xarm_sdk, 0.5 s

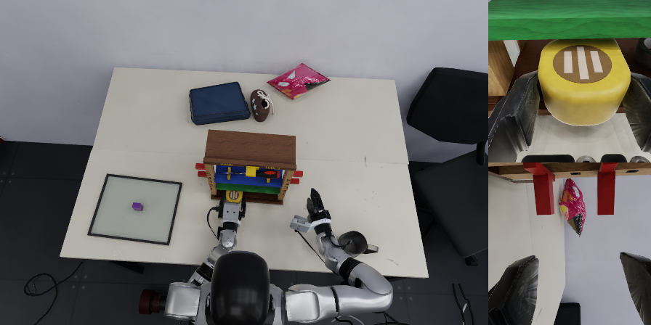R 321 -212 116, 97 21 -13, 13 2 99, 63. L 337 36 38, 98 -6 -19, -6 -100 0, 56. Camera -18 10 1096, 42 -1 -91, 3 -100 2
right.set_servo_cartesian([320.6, -212.4, 115.9, 97.7, -0.3, 102.4])
right.set_gripper_position(641)
left.set_servo_cartesian([337.2, 35.7, 37.7, -179.1, -79.3, -4.2])
left.set_gripper_position(573)

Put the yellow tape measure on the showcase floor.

right.set_servo_cartesian([320.5, -212.4, 115.9, 97.7, -0.3, 102.4])
right.set_gripper_position(645)
left.set_servo_cartesian([378.1, 35.0, 33.9, -180.5, -79.1, -2.4])
left.set_gripper_position(463)
